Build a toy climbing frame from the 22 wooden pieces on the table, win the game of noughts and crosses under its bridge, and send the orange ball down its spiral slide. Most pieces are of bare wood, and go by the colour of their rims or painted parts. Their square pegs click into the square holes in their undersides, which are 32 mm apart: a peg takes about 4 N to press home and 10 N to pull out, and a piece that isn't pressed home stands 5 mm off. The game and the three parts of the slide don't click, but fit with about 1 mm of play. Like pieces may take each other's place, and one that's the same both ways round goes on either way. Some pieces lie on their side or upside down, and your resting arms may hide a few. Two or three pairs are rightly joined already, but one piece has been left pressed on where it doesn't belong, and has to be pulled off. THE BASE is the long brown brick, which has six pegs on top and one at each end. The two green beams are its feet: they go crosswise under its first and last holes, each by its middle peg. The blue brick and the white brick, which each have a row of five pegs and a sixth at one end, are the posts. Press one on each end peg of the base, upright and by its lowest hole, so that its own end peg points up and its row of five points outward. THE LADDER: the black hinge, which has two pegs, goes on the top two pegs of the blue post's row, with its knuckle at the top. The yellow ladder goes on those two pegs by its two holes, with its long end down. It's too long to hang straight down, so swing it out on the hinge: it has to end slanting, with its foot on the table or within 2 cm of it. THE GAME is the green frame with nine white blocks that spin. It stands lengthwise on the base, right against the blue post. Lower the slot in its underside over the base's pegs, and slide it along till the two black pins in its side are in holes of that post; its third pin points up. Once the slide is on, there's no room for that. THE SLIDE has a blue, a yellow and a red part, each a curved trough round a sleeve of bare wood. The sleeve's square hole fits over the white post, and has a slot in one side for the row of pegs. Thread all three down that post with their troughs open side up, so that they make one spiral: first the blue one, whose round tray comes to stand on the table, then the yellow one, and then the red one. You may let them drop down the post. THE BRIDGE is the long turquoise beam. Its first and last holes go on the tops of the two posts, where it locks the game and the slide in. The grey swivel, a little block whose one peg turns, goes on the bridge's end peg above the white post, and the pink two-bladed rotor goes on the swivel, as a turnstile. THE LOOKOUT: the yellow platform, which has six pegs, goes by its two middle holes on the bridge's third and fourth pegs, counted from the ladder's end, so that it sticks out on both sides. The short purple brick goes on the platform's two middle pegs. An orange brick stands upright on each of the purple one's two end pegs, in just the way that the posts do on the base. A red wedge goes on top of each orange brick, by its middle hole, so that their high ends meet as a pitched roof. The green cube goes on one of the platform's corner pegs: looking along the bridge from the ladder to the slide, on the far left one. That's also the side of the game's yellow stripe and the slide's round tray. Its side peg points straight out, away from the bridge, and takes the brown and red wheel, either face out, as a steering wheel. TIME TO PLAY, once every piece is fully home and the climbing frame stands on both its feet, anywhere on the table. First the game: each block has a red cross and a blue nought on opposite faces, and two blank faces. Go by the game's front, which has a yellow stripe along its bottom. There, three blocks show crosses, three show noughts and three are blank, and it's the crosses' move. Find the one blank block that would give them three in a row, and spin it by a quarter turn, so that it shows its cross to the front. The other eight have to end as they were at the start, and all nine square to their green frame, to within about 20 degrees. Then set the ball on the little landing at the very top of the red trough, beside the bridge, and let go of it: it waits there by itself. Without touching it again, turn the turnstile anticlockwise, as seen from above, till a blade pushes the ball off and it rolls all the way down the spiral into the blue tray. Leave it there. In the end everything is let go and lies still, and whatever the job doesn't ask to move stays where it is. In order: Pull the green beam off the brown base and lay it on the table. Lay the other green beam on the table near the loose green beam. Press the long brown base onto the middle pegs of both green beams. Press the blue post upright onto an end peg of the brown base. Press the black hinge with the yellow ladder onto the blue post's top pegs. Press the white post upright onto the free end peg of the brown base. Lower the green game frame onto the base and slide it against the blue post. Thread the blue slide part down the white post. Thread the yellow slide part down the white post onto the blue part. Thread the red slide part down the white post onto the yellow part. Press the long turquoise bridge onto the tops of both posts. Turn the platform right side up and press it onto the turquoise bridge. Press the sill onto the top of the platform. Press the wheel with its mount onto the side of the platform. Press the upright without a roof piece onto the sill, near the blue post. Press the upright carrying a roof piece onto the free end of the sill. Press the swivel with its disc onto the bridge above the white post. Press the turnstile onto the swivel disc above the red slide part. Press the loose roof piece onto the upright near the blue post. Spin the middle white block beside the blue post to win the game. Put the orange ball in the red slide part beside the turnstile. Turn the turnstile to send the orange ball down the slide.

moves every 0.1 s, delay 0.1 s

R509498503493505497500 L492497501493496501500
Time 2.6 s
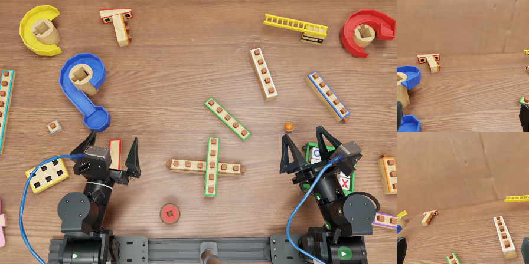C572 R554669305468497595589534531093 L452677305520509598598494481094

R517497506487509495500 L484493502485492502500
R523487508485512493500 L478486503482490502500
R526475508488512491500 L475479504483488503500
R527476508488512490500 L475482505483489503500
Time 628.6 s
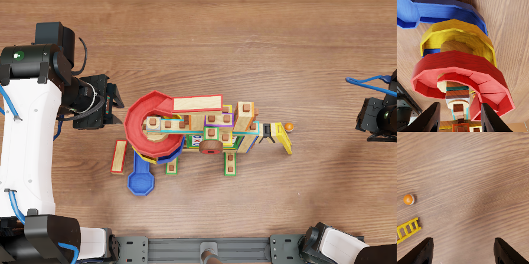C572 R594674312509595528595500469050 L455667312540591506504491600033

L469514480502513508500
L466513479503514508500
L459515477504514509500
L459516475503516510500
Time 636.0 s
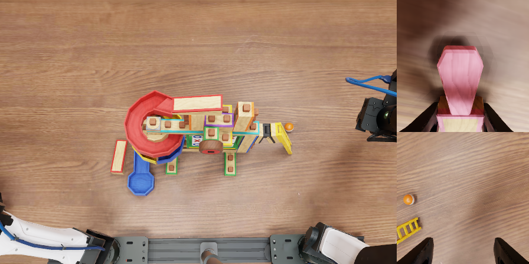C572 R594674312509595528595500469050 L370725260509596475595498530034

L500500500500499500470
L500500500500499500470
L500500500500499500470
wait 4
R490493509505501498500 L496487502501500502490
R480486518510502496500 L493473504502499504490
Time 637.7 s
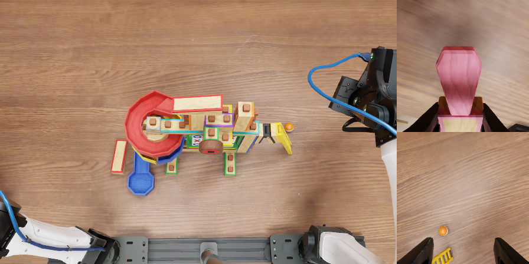C572 R578662324516583553594503467050 L374713269508597478592502540031

R475477505516508504500 L520464541509485508490
R475477504516508506500 L522464539509483507490
R477478502515508507500 L524465537509483506490
R478478500515508508500 L526466535509483505490
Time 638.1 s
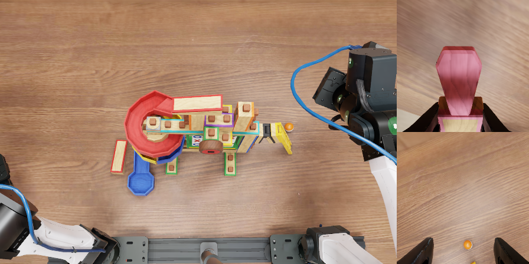C572 R569655327515574565593511466050 L381707278506598481587504550031

R477478499514507509500 L528466533509482505490
R478478498514507509500 L530466531509482504490
R479478497514506510500 L532465529509482504490
R480478495514506511500 L534465527509482503490
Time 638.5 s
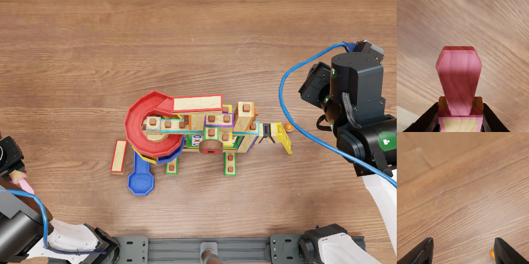C572 R559647328510563577591526467050 L392699287507599486577504564031

R481479494513506512500 L534466526508482502490
R481479493512505513500 L536467523508482501490
R481479492512505514500 L537467521508482501490
R482480491511505514500 L538467519508482501490
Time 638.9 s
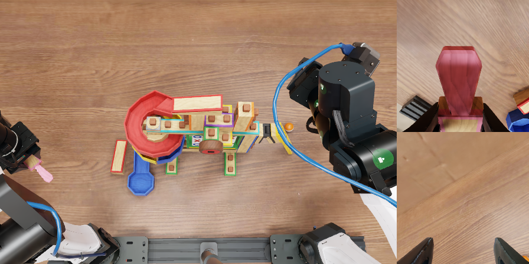C572 R551639327504552585586541470050 L403692293508599489566503575031

R483481490511504514500 L539466517508482500490
R485481489510504515500 L541467515507482499490
R486481488509504515500 L541468514507482498490
R486481488509503516500 L541468513507482498490
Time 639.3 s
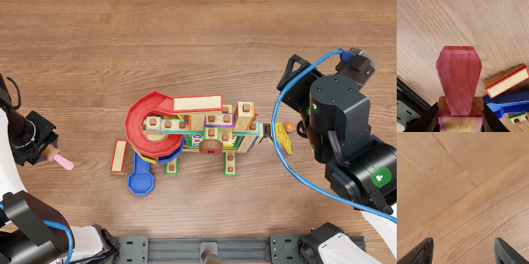C572 R544632324498542591579556476050 L415685297510599493554501584031

R486481488509503516500 L542468511506481497490
R487482487508503516500 L542469510506482497490
R489483486507502517500 L543469509505482496490
R490483486507502517500 L544469507505482496490
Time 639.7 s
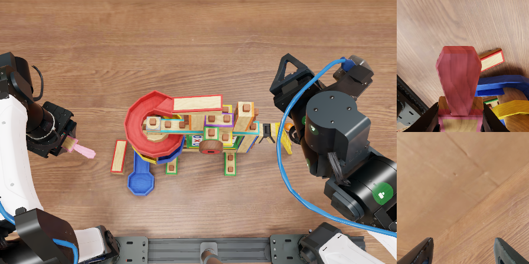C572 R537625321491532594569570483050 L428678300513599496540499592031

R490484486507502517500 L543469505505482496490
R490485486506501517500 L544471507503483495490
R491486486505501518500 L544474510502483494490
R492487486504501517500 L542478512501484494490
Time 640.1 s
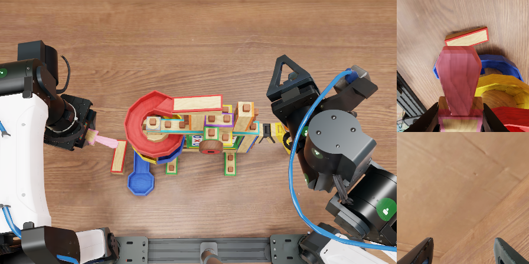C572 R533619316485522596556582490050 L441672303516599499526497596031

R493487485503500517500 L543480512500486494490
R493488485503500517500 L543481513499487493490
R493487485503499518500 L544480513500488493490
R492489485502499518500 L544480511500489493490
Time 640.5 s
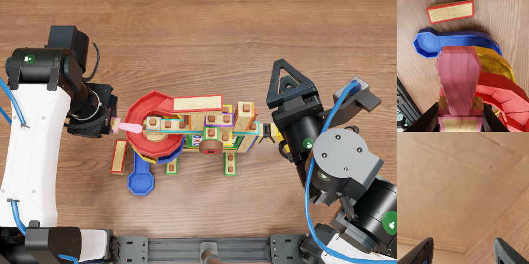C572 R529614311479515597541591495050 L454667308520598501515496599031

R492491485501498519500 L546480509499490494490
R492492486501498518500 L543481506498490494490
R482499485498496518500 L536488503498491495490
R471504484496493519500 L530494501497492496490
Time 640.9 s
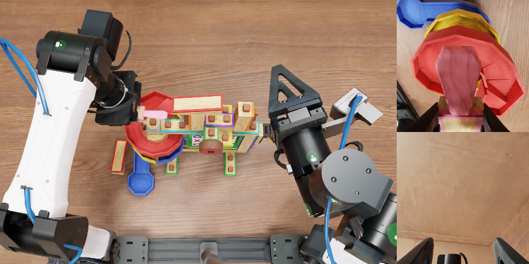C572 R525609306472507596523597499050 L467663312524597502506497600031

R465515487494492513500 L519503499498494497490
R465523491493492508500 L511509499499497498490
R462529494492492502500 L504514496
R471523495494493501500 L503510494
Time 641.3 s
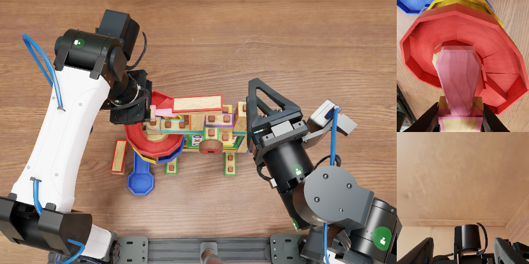C572 R516611302463506593510599497050 L471665313525597500500500600031

R472524494494493500500 L503501494
R470528493493492498500 L504494495
R465531492493490497500 L505492495502501498490
R472526493494492497500 L504492495502501498490
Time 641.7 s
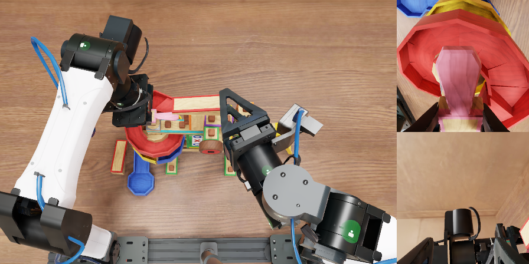C572 R506620301457514589514599491050 L471670312525597498500502600031

R474529492494492496500 L504492495503501498490
R474532492493492495500 L504492495503501498490
R470539492492491493500 L504493496
R477531492494492495500 L504495497
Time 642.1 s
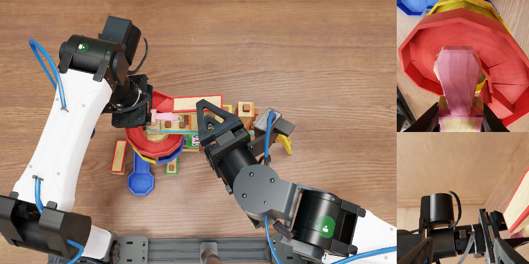C572 R499627300452521585519597487050 L471669312525597499499502600031

R479532491494492494500 L503498498
R479534490493492493500
R476541489492492492500
R476547488491491491500
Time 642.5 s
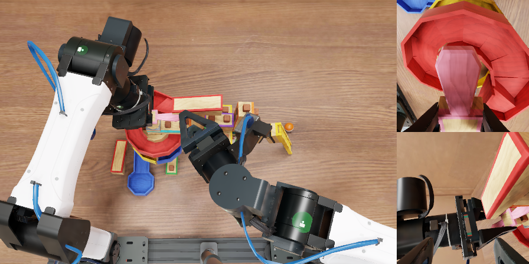C572 R492636299448529580527595483050 L472668311526596500500500600031

R480545488491492491500
R483539488492493492500
R488527490494495495500
R491524490495495496500
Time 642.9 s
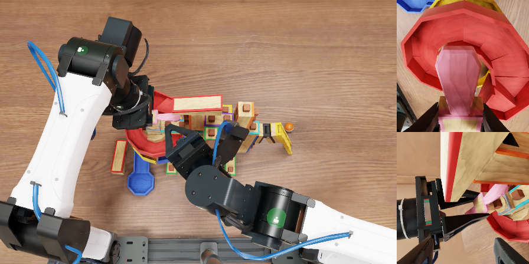C572 R485650296446541573538590477050 L472668311526596500500500600031

R493523491495496496500
R493524491495496496500
R493522491496497496500
R494519492496497496500
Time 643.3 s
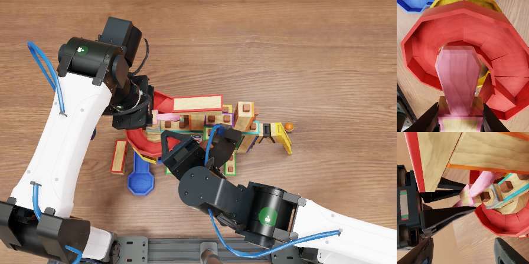C572 R484655295445546570542588475050 L472668311526596500500500600031

R495517493497497497500
R496516493497497497500
R496516493497498497500
R495516494497498497500
